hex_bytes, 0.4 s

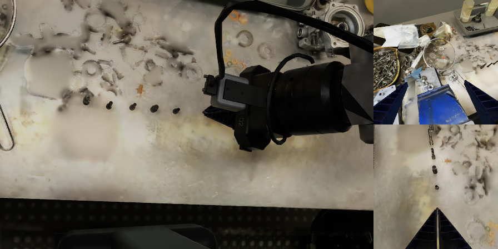R 218 679 108, -51 86 2, 12 5 99, 5. L -226 488 78, 27 58 77, 94 2 -35, 103. Camera 716, 25 96 12, 97 -26 0

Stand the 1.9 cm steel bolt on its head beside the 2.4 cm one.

7FC81083A807B6F7C1FFF800800800800800800000
